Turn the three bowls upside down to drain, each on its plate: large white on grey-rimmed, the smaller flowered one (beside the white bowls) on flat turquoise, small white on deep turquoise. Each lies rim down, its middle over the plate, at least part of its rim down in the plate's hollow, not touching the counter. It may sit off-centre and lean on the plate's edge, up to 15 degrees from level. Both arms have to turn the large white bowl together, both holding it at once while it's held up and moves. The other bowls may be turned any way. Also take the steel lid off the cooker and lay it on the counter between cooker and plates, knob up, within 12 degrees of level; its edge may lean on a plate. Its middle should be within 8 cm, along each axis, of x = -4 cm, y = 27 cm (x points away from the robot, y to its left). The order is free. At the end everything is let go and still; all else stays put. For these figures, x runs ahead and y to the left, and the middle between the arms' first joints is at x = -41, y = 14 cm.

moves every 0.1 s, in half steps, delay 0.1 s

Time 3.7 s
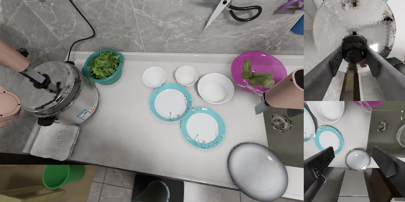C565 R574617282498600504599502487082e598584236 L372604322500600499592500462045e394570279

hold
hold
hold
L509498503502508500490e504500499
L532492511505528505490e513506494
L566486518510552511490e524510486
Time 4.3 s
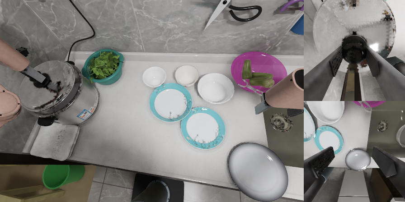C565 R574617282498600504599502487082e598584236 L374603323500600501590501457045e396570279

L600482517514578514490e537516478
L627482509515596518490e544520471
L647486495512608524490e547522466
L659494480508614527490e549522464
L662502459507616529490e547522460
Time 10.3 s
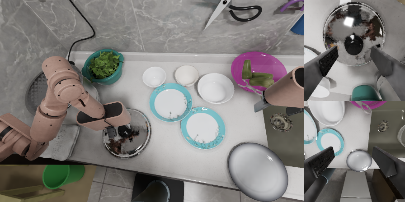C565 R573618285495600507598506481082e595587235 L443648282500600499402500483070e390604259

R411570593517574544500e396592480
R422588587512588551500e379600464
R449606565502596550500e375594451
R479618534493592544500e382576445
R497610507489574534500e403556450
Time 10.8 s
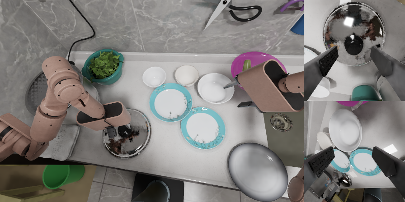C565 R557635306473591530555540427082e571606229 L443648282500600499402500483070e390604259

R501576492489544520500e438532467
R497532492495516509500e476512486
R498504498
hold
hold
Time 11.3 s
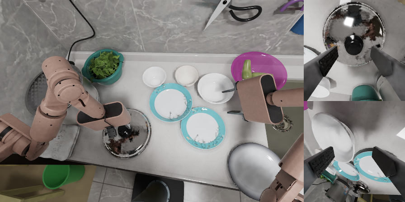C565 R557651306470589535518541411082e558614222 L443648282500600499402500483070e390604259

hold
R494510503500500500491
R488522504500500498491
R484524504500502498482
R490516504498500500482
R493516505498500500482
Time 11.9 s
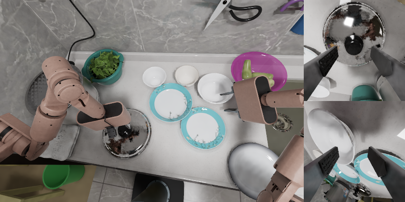C565 R555655307471589535518541411059e556615221 L443648282500600499402500483070e390604259

R493524507500500500482
R491524509500500500489
R491526509
R493518507
R496508501500500500491
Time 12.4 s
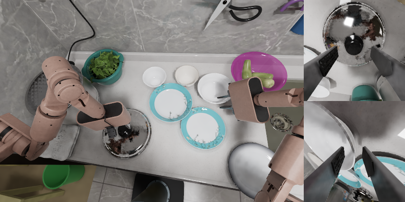C565 R554660310471589535518541411037e555615221 L443648282500600499402500483070e390604259

R498502500500500500491
R500500500500500500482
R500500500500500500482
R500500500500500500488
R500500500500500500490
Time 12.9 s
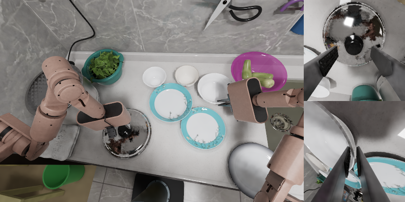C565 R553661310471589535518541411008e554615221 L443648282500600499402500483070e390604259

hold
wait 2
R500488500
R500476500
R500472500
R500470502
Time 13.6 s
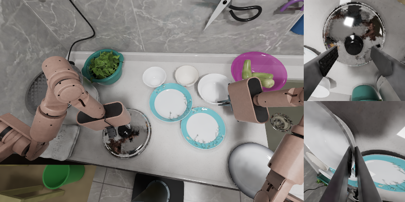C565 R553659309471589534517540410005e554614221 L443648282500600499402500483070e390604259

R500470502
R500470502
R500470502
R500472502e513494508
R500470502e516494510
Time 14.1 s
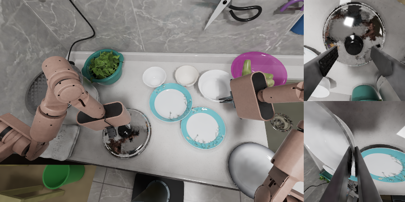C565 R552652309471589534518540410005e555613224 L443648282500600499402500483070e390604259

R502470502
R500470502
R500470502
R500470502
R500470502
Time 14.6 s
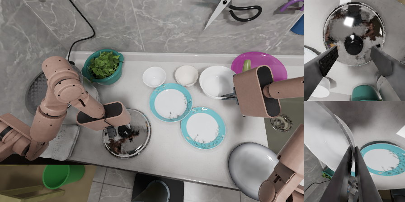C565 R552645309471589534517540410005e557611227 L443648282500600499402500483070e390604259

R500482502
R500494502
hold
hold
R493498507502496500496e499496504
R469496523504484499496e490488516
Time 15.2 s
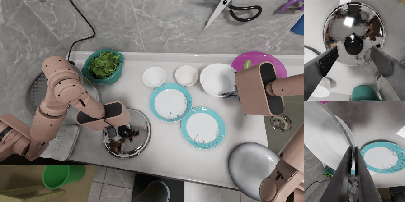C565 R552641309471589534517540410005e557609229 L443648282500600499402500483070e390604259

R438492542506468501496e479472534
R408484557508456501496e469460547
R384478562512446498496e464448552
R370474561516440496496e458440555
R367472553515438494496e456434553
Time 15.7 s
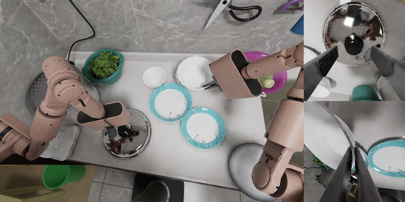C565 R535639320461588529546546424005e552602237 L443648282500600499402500483070e390604259

R369472543515438490496e457430549
R381474530515442490496e460434541
R401480517515450490496e464444530
R427484509511464492496e473458520
R456490505505480495496e484474513
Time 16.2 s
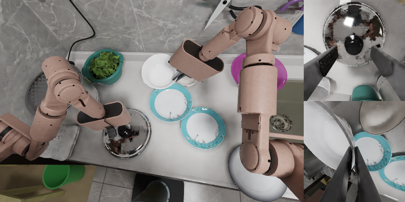C565 R504634329456588518582547467005e541585249 L443648282500600499402500483070e390604259

R484494502502492498496e495488505
R496498501
hold
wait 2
L512490528501500492500e500492510
L545458596502500471500e497468535
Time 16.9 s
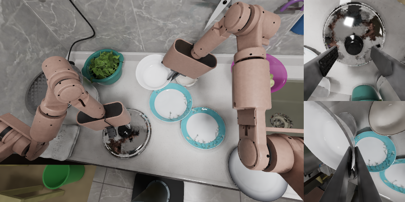C565 R498633330457589516586546476005e540582251 L443648282500600499402500483070e390604259

L573414671507498450500e495442559
L575374711515496439500e492426568
L559364697517494443500e489426560
L533398633514494461500e492448540
L510454553506496485500e497478517
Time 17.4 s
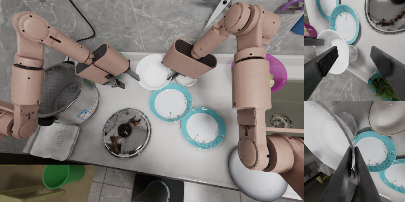C565 R498633330457589516586546476005e540582251 L459622326544589510412545485070e388590272

L500490510
hold
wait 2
L506512499500500500491
L510522500500500500491
L512526498498502502482
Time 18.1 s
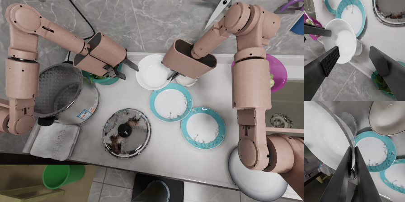C565 R498633330457589516586546476005e540582251 L460620331547587512414548484063e388587274

L512528498498502502482
Re516502502 L512526500498500500486
Re520502501 L512526498498500500491
L508518499
L508518501
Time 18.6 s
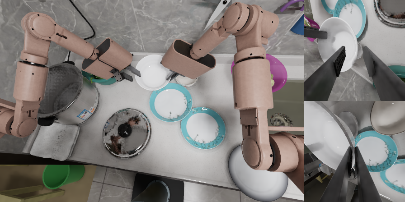C565 R497633330456589515586546477005e541582251 L463627330546588510413547484037e389588273

L510522502
L512526502
L514526502
Re514502500 L510518500
Re514502500 L504508499500500500491
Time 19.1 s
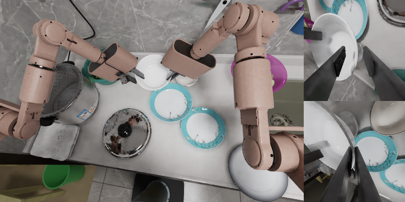C565 R497633330456589515586546477005e542582251 L466632331546588510413547484037e391589271

L500502500500500500491
L500502500500500500482
L500500500500500500482
L500500500500500500488
L500500500500500500491
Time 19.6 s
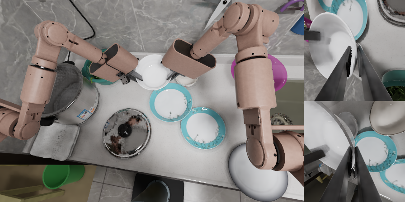C565 R498633330456589515586546477005e543582251 L466633331546588511413547484009e391590271

L500500500502500500495
L500500500502500500495
L502500500500502500495
R496492503514496502496 L496490499514498502495
R489484508529492504496 L490478498529492504495
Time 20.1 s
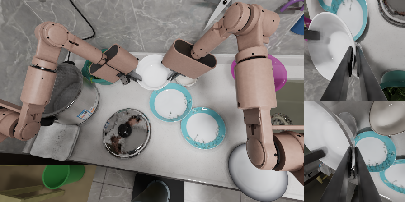C565 R498632330456588517586547478005e544583250 L466633331546588513414547484006e390591270

R490490504521496503496 L491488495521496505495
R492490503521494505496 L491488495523496505495e479528485
R489484508531490505496e523550464 L490478498531492505495e474536478
R492490503521496503496e520536473 L491488495521496505495
R494492501521494503496 L491488495523496503495
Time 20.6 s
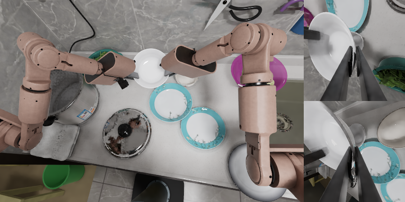C565 R496628332451581534585553495005e546594243 L464627331541584536413547489006e386599265

R489482508531492505496 L489478496533492505495
R492490503521496503496 L493488493521496505495
R492490503521494503496 L493488495521496505495
R487480508531490505496 L490478498533492505495
R492490503519496503496 L493488495521496503495
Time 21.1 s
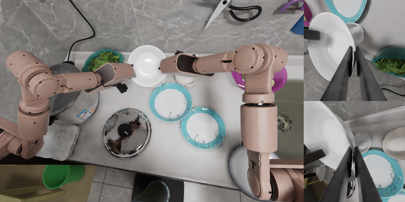C565 R493624334446568549583554515005e549603235 L461622331535573558412546494006e384606259

R492490503519496503496 L493488493521496505495
R487478508533492505496 L491478495531494505495
R492490503519496505496 L495488495521496505495
R492490503519494503496 L493490493521496505495
R489476508531492503496 L489480496531492505495
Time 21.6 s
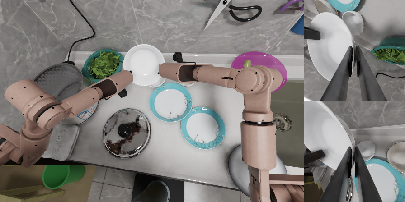C565 R490620335441555559579552531005e550610227 L458618330528560575410544498006e381611253

R492488503519496505496 L495488495521496505495
R492488503519494505496 L495490493521496505495
R489478506529492504496 L491482495529492506495
R492488503519496503496 L495488495521496505495
R490488504519494505496 L493488495521496505495
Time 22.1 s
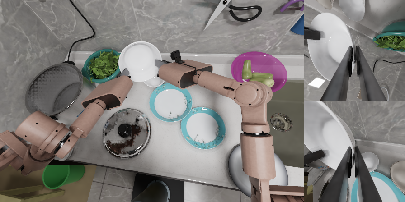C565 R487615337435538566575545548005e552614220 L456614329521542588409541502006e379615248

R489478506529492506496 L491480495529492506495
R492486503521496505496 L495488495521494505495
R492486503521494503496 L495490495521496505495
R487478506529492504496 L491484495529492504495e496520462
R490484504521494503496 L493488495523494505495e502518459
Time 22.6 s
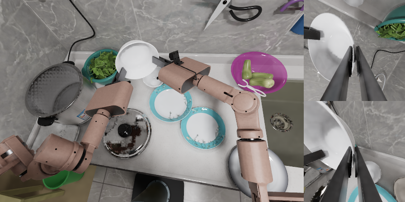C565 R485610338430522568570537561005e553616217 L454610328515524596408538505006e378618244

R492486503519494503496 L495490495521494505495
R488478504527492506496 L491484495529492506495
R490484504521494505496 L493488495523494507495
R490482504521494505496 L493488497521494507495e508514458
R488476504527492504496 L491484497528492508495e511516452
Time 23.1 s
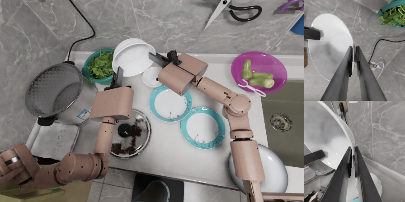C565 R482605339425504566565523572005e550616216 L452606327508502600406534507006e378621237

R490482504521494503496 L493490495521494505495
R490480504521494505496 L495488495523494507495
R488474504527494506496 L491484497530492508495e516504475
R491478505521496505496 L493488497523494507495e519506467
R494492503509496503496 L497496496509496505495
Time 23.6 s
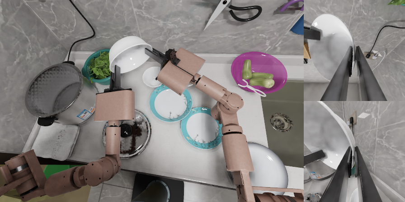C565 R479598340421485559559506580005e544614220 L450602327502477597405529509006e381623229

hold
hold
hold
hold
R500500500500502500540
R500500500500502500540
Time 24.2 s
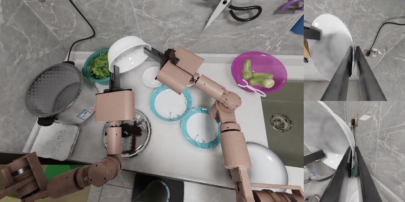C565 R478598340420483558558505581005e543613222 L450602327501474597404527508006e382624227

R500500498500500500540
R500500498498498500539
R500500500498498500524
R498502500500500500505
hold
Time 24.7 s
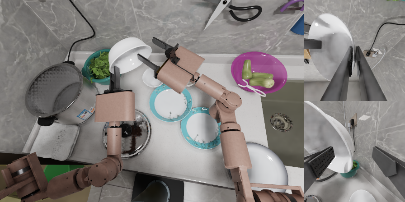C565 R479597341421483559559505581081e543613222 L450603326501475597404526507006e382624227

hold
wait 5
R501502496500496498500e511498504
R506508485502486490500e533492517
R518516471505476481500e559482531
R539524462504468473500e585472541
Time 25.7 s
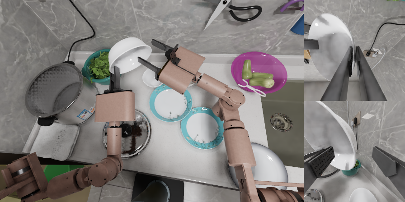C565 R479599338416486553553501585081e548611225 L450603326501475597404526507006e382624227

R568532455501464467500e605458549
R600532450496464464500e615444549
R630526448493466465500e620432544
R650516447491472465500e617424535
R654502448487478470500e607424524
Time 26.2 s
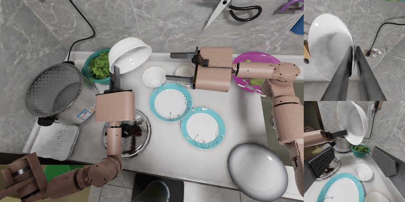C565 R498606325404511524524493597082e572600235 L450603326501475597404526507006e382624227

R642492452488484476500e590428517
R616486462489490481500e568442508
R571488477492494489500e539462504
R529494491e514484502
R506498499
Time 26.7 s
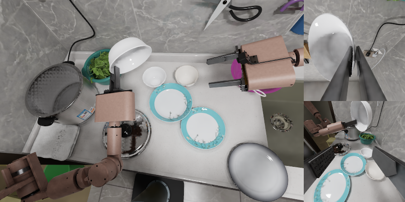C565 R530605314406532509509500600082e593584239 L450603326501475597404526508006e382624227

hold
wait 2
L502498500500500502495e500500500
L510492502504502510495e498500502
L523482505507504517495e497500505
L535474503510508525495e497500505
